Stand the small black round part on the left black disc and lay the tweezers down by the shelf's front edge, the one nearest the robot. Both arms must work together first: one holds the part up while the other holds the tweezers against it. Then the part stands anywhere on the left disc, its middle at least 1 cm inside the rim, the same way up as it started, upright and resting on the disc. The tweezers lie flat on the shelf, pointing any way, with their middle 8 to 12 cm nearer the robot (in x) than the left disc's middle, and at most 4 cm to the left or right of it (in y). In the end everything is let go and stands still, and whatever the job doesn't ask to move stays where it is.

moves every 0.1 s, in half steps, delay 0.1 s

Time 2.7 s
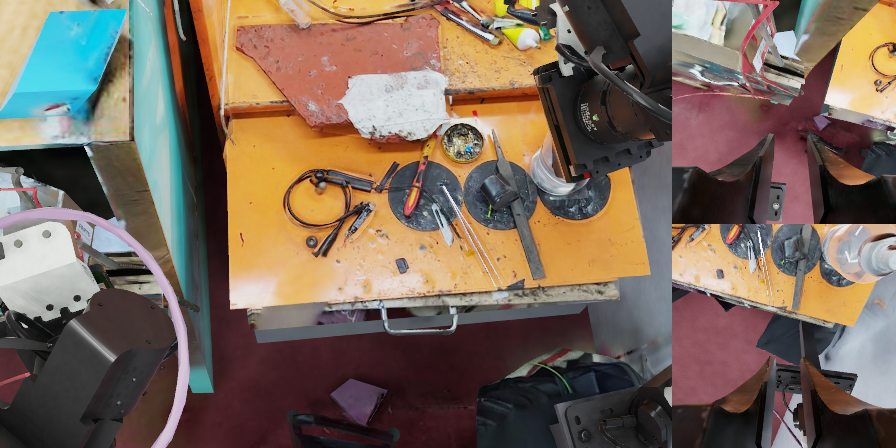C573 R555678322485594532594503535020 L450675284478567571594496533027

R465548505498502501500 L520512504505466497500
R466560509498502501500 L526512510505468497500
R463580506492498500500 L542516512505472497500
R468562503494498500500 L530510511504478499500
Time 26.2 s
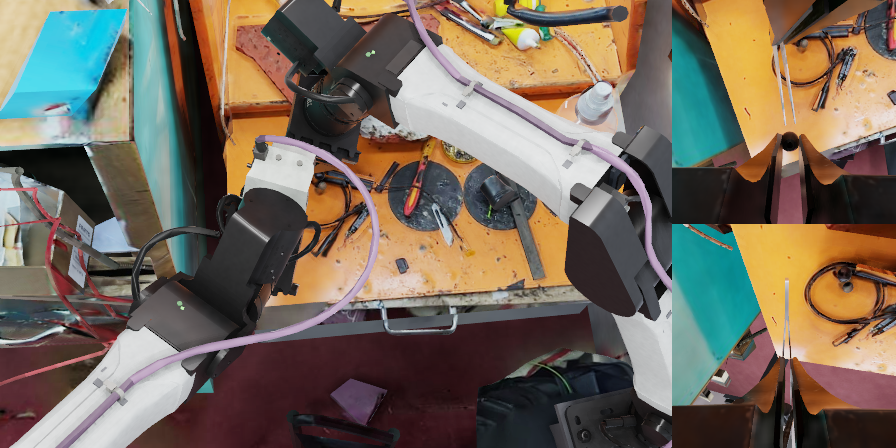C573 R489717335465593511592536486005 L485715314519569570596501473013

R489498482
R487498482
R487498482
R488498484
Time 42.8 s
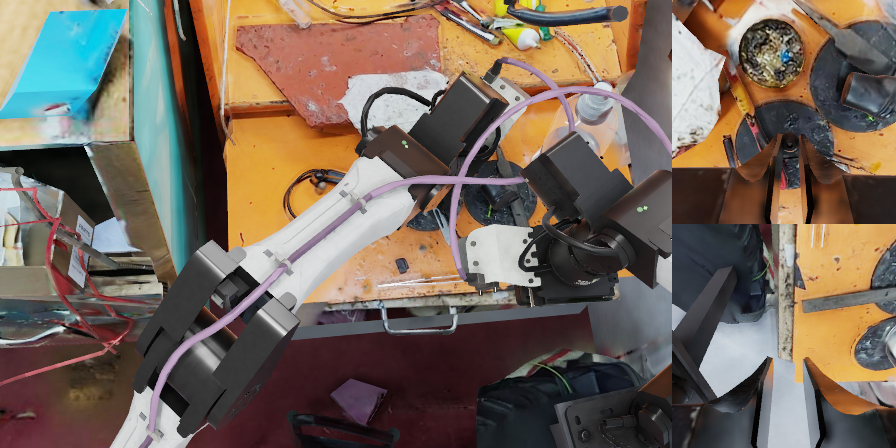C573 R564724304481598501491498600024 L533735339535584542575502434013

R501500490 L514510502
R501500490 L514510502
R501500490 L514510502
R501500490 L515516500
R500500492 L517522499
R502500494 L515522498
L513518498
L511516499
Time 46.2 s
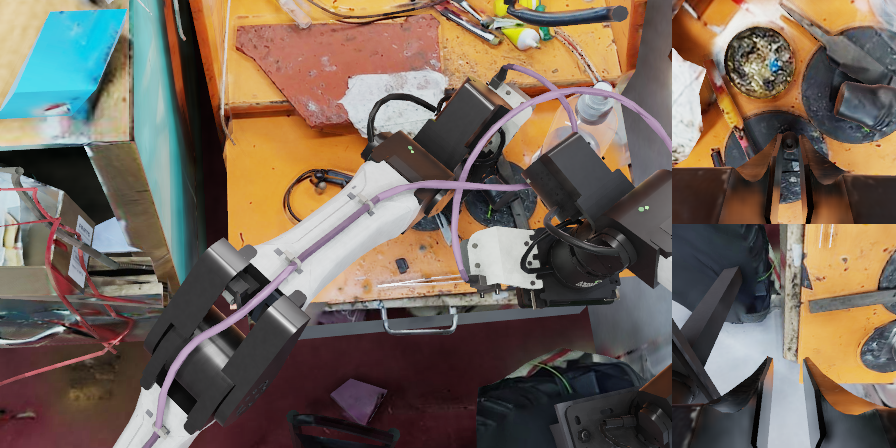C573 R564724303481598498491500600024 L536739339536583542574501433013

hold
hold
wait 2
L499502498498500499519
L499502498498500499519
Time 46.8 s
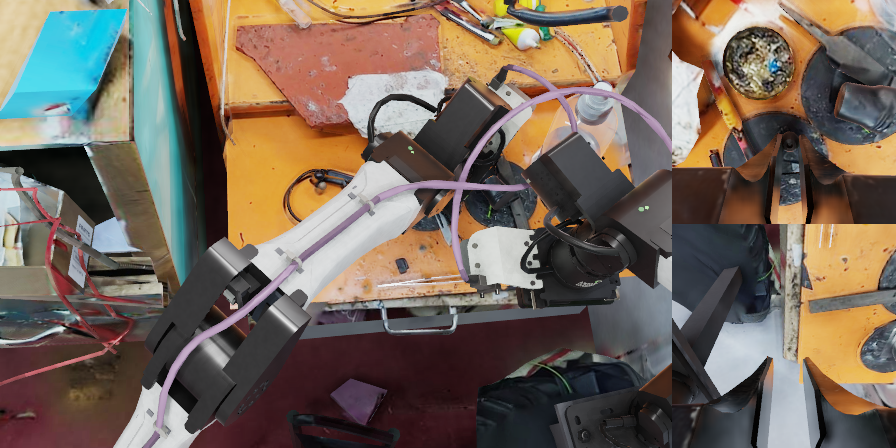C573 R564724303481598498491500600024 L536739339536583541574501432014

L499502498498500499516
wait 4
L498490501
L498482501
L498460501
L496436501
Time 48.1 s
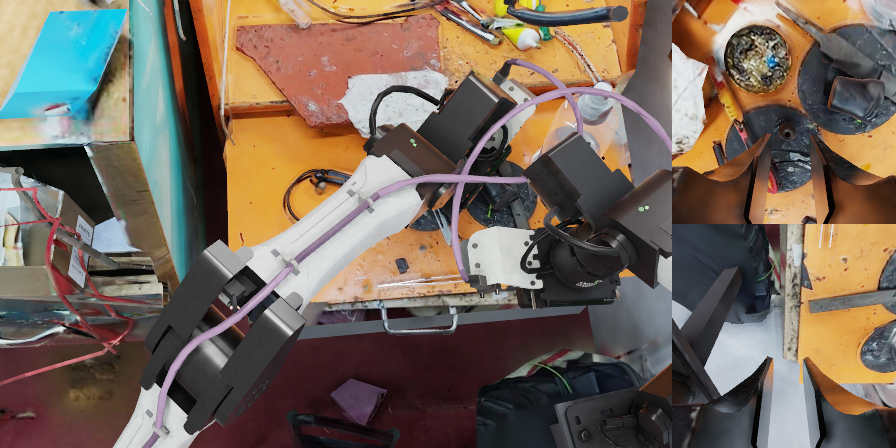C573 R564724303481598498491500600024 L535735337536585539573500432031

L453392474505500497500
L459422478
L461448484
L464466488
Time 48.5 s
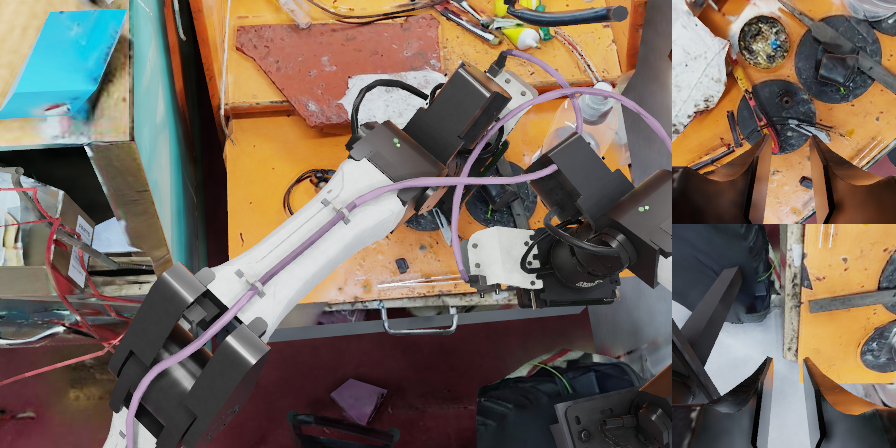C573 R564724303481598498491500600024 L533724334538583540573500432031

L469462493
L473452499
L475450501
L475450501
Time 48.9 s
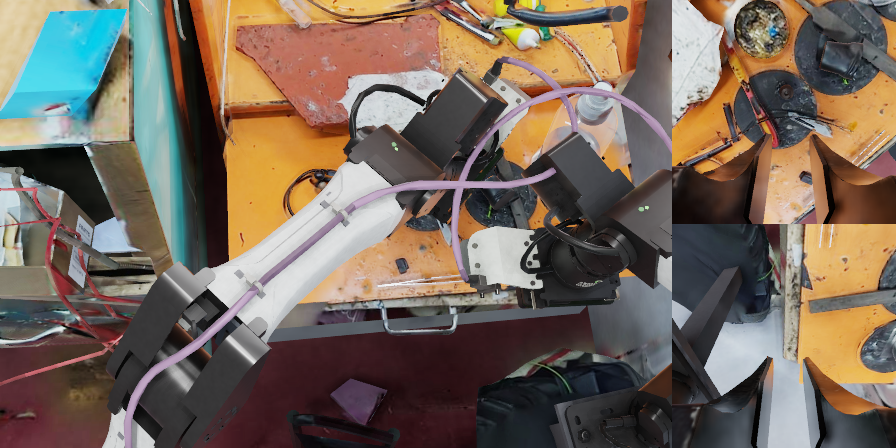C573 R564724303481598498491500600024 L531725333537585539573500432031

L475450501
L475450501
L475450501
L479454502
L485468500
L492488498
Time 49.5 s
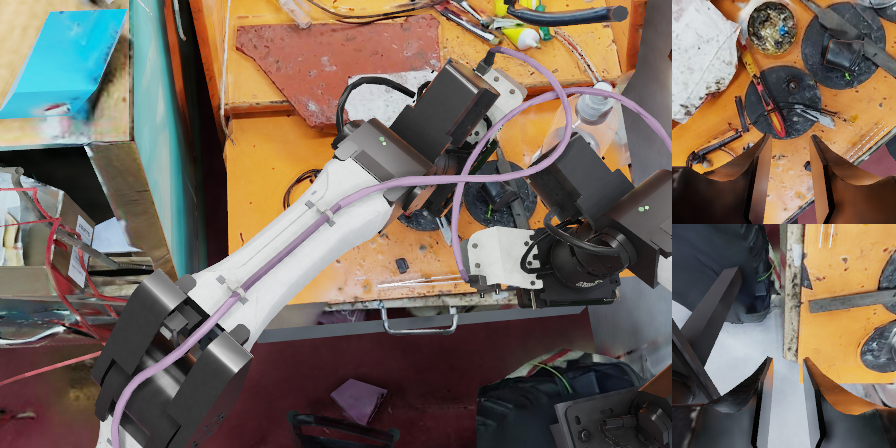C573 R564724303481598498491500600024 L529719333537583541574500432031

L497506495
L499514496
L501512498
L501510498
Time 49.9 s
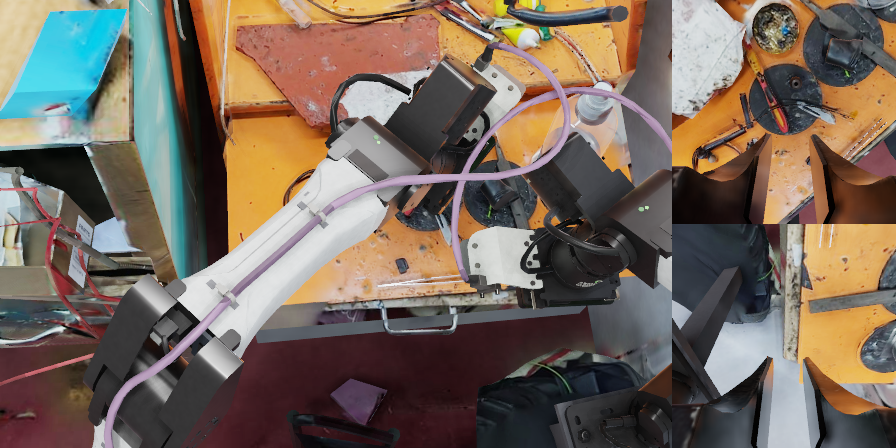C573 R564724303481598498491500600024 L528718333537583541573500432031

L501510498
L502510499
L502510499
L502510499
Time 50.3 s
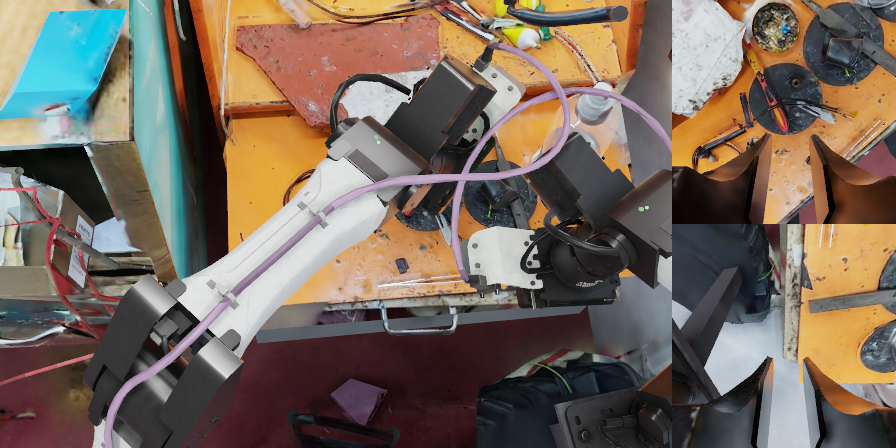C573 R564724303481598498491500600024 L528718333537583541573500432031

L502510499
L502510499
L502510501
L502510501
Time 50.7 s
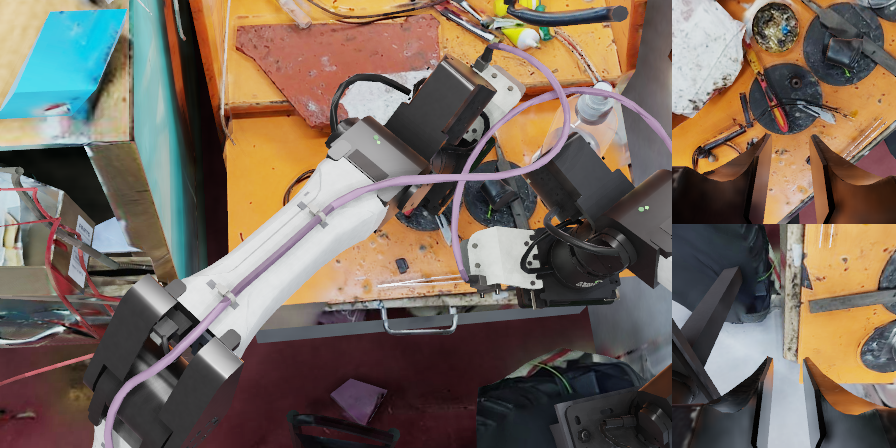C573 R564724303481598498491500600024 L528718333537583541573500432031

L502510499
L502510501
L502510501
L502510501
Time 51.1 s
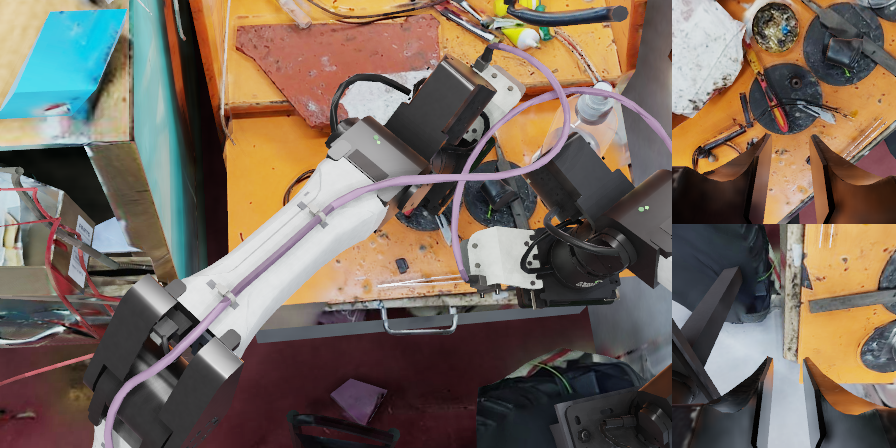C573 R564724303481598498491500600024 L528718333537583541573500432031

L502510501
L502510499
L502510501
L502508501
L502510501
L502510501
L502508501
L502508501
L502508501
done
